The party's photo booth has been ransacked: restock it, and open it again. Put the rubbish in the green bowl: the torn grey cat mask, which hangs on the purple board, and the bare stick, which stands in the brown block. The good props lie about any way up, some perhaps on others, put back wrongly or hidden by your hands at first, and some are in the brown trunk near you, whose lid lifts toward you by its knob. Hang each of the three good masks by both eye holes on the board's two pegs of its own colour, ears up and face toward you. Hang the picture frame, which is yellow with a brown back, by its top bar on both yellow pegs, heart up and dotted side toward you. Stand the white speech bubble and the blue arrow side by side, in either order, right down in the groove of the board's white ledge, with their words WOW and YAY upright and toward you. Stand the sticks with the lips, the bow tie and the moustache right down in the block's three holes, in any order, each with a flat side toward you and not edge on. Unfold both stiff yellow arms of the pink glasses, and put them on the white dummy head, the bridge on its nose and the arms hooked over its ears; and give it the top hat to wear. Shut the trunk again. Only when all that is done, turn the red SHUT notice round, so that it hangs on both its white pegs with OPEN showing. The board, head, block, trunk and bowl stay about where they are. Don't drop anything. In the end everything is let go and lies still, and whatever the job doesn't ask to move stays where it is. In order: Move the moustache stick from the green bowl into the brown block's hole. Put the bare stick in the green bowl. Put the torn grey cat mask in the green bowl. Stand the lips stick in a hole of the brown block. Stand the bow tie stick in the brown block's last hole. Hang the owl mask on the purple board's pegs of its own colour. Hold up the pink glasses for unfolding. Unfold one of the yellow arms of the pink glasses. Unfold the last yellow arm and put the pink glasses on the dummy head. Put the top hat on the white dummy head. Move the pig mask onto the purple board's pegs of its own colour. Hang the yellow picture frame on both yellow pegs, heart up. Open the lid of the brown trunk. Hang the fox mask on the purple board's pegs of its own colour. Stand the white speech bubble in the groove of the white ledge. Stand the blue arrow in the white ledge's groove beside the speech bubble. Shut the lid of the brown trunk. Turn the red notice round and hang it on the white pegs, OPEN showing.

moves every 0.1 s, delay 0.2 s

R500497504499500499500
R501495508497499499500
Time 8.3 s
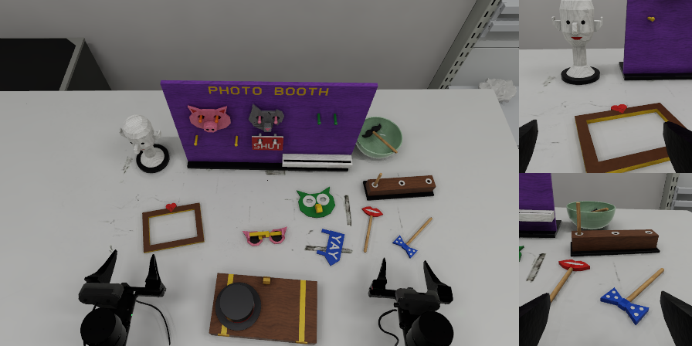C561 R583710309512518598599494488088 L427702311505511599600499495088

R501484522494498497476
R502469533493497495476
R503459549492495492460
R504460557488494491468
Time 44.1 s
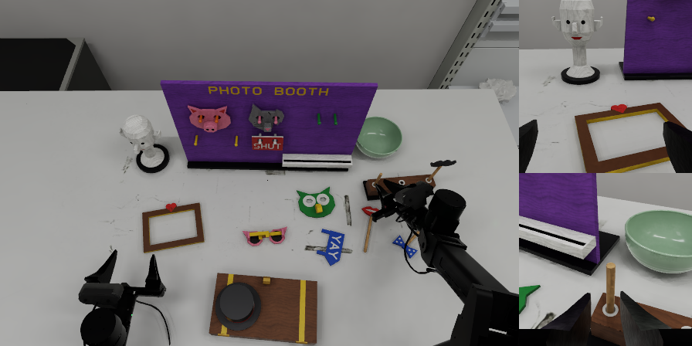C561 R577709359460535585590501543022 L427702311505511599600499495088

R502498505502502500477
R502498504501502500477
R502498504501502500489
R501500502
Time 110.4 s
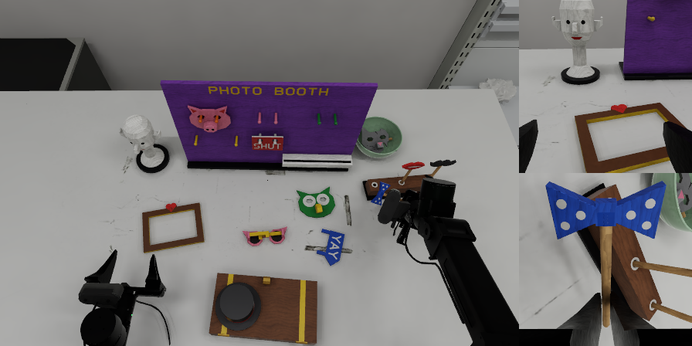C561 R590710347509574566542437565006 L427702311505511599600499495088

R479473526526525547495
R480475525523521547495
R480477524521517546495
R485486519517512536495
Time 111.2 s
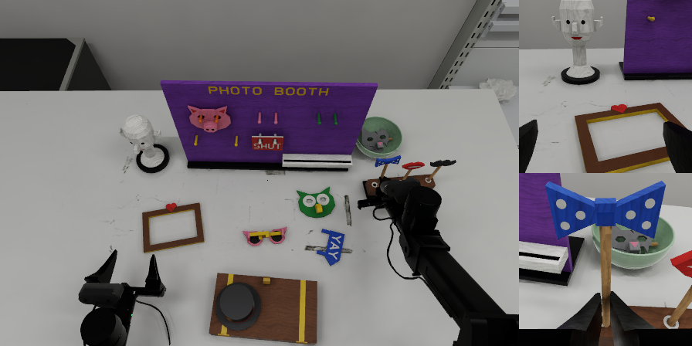C561 R577705361491540591599497511006 L427702311505511599600499495088

R501492503504502501495
R501490502504502500495
R501490502504501500495
R501490502504501500495
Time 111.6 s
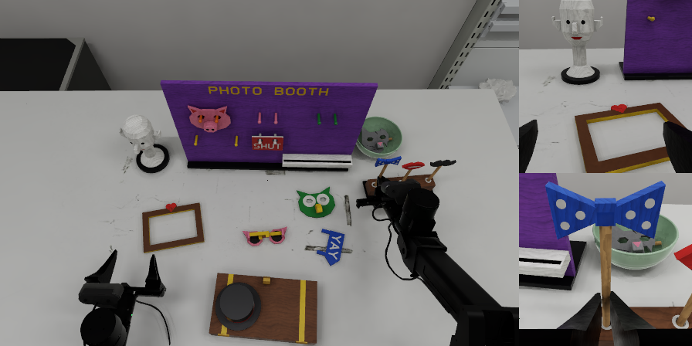C561 R577706361491538592600501510006 L427702311505511599600499495088

R501490503504501500495
R501492502
R501495501
R501497500
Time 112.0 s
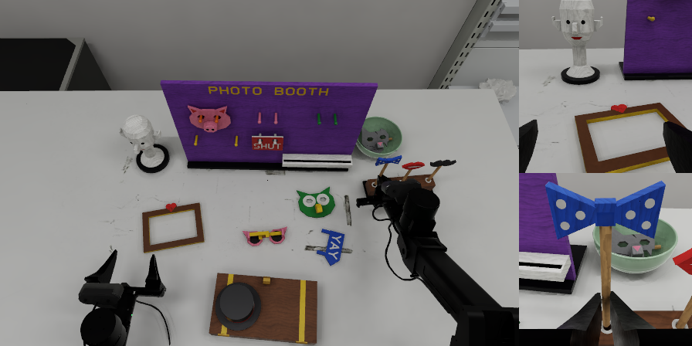C561 R576705362491536593600501510006 L427702311505511599600499495088

hold
hold
hold
hold
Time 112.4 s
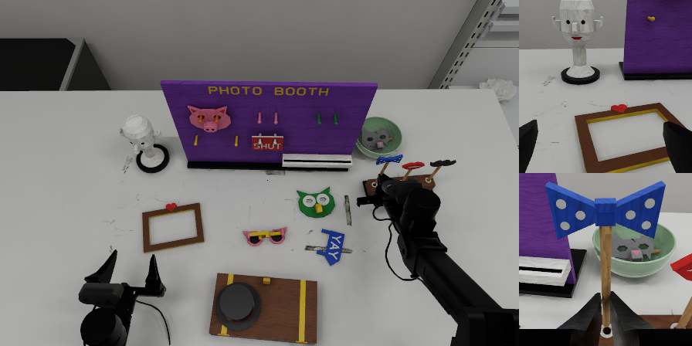C561 R577704362491535593600501509006 L427702311505511599600499495088

R500501500
R500502500
R500505500500499499495
R500507500
R500509500
R500509500500498499495
R501510500
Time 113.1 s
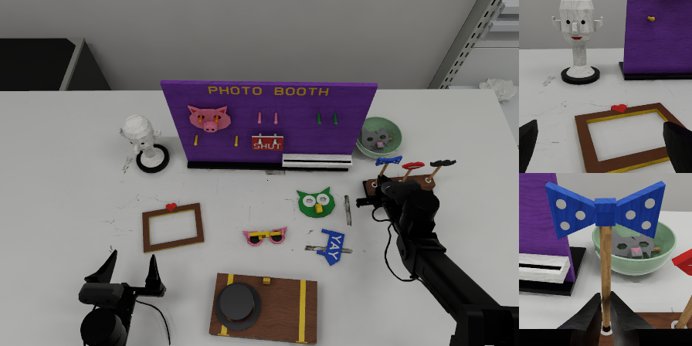C561 R577705362491535593600500509006 L427702311505511599600499495088

R500511500
R500512500
R501512500
R501511500
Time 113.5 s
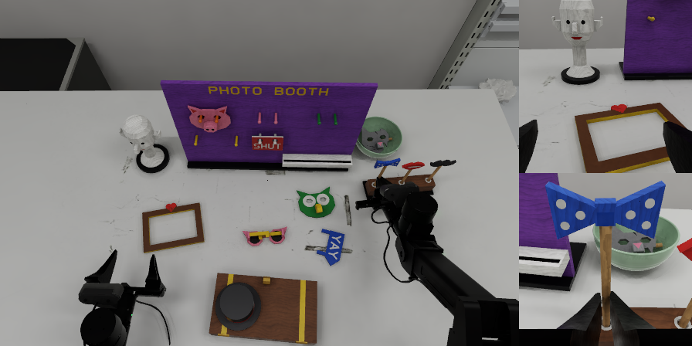C561 R577708362490534593599500511006 L427702311505511599600499495088

R501509500
R500509500
R500508500
R500507500
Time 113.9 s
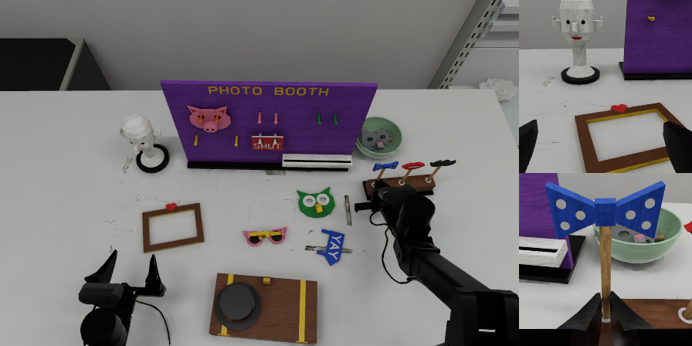C561 R577712362490535593599500511006 L427702311505511599600499495088

R501506500
R501504500
R500502500
hold
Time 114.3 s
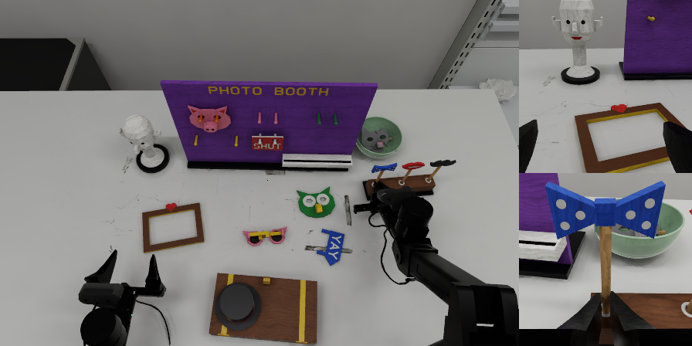C561 R577714362490535593599500511006 L427702311505511599600499495088

hold
hold
hold
hold
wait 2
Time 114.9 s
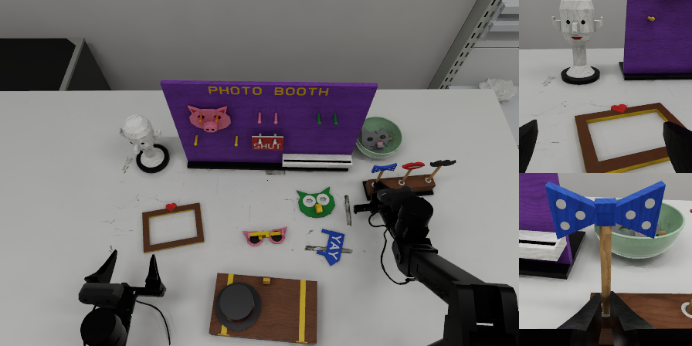C561 R577714362490534593599500511006 L427702311505511599600499495088

R500501499499500500514
R501501499499500500513
R500502499499500500510
R500499500
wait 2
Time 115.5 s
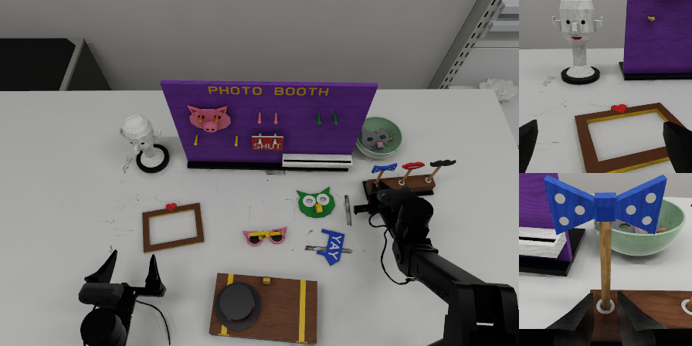C561 R577714362490536593599500511017 L427702311505511599600499495088

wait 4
R501498496
R501497492
R499495483498500501500
R498494476496500501500
R486496476487499503500
R475501479479498505500
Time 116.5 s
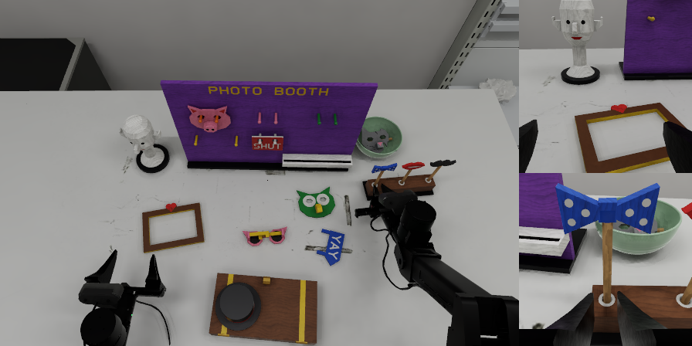C561 R577713359490536593599500511017 L427702311505511599600499495088

R460506484468497504508
R454509487462498503508
R449512485457499498513
R449515482455500494509
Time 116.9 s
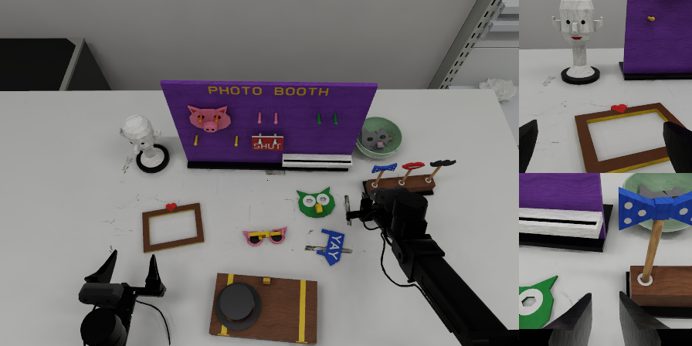C561 R565710352484558580599507515022 L427702311505511599600499495088

R453513482459501490505
R459511482463501488500
R473509484473501488500
R484506486481501490500
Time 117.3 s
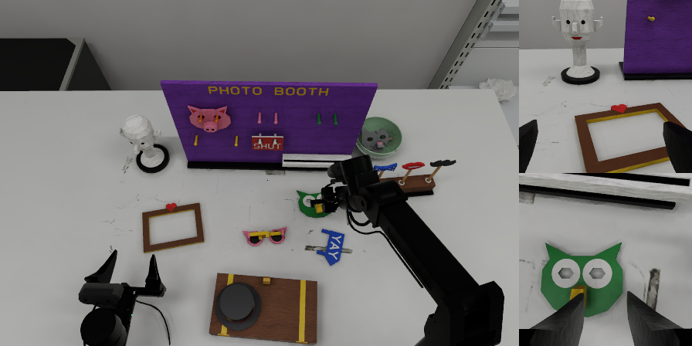C561 R545712349487590541599508514033 L427702311505511599600499495088

R496503492490502494500
R500502496496502497500
R503501498
R502501500
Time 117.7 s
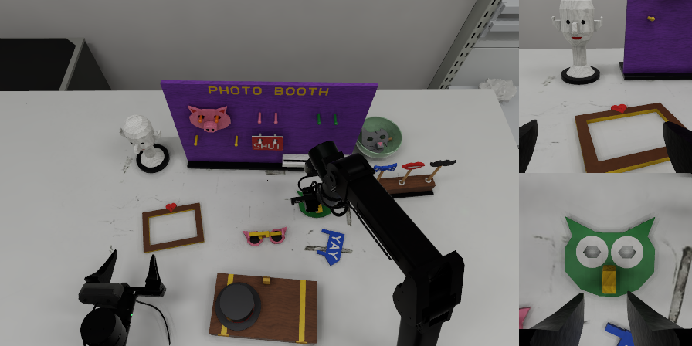C561 R538714346495598521599502514033 L427702311505511599600499495088

hold
hold
hold
hold
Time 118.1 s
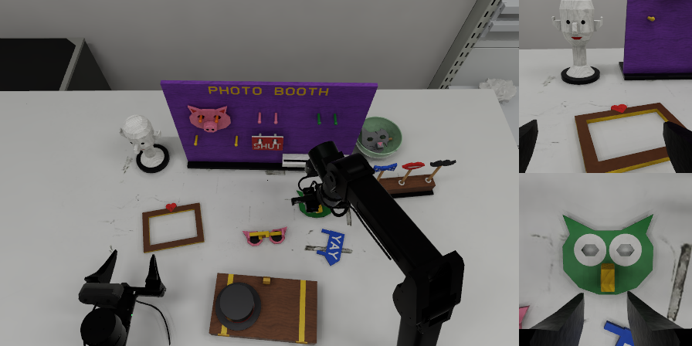C561 R538714345496598521599501513033 L427702311505511599600499495088

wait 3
R500503501
R500506501
R500511503
R500516503
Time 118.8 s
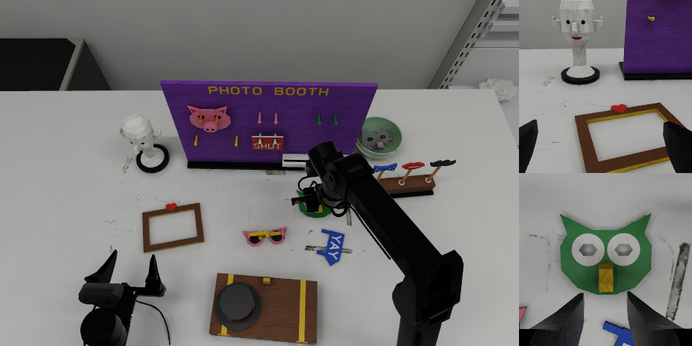C561 R539714345497598520599500512033 L427702311505511599600499495088

R501513502
R501511502
R501511503
R502512503
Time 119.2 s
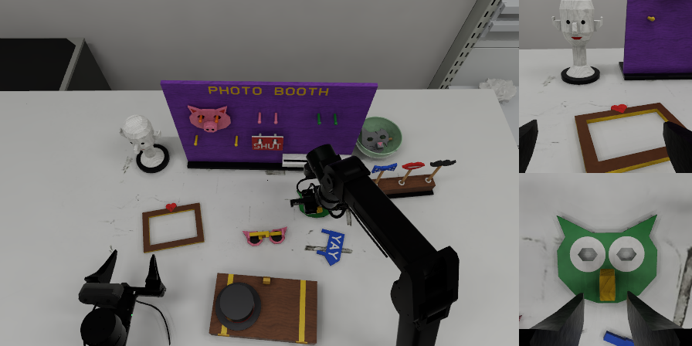C561 R538718346497598521599500512033 L427702311505511599600499495088

R502510502
R502509502
R502509502
R502509501
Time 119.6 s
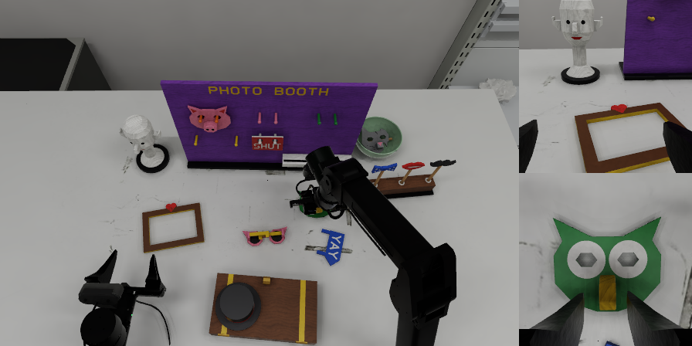C561 R538721347497598521599500512033 L427702311505511599600499495088

R502507501
R502507501
R502505500499500499466
R502504500499500499466
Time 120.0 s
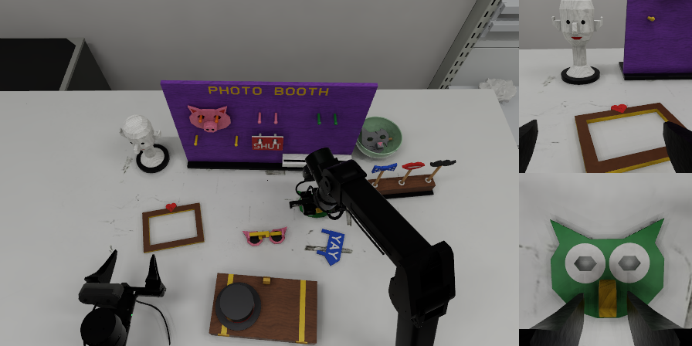C561 R538723347497598521599500512033 L427702311505511599600499495088

R502502500500500499480
R501501500500500500487
R501501500500500500487
R501501500500500500487
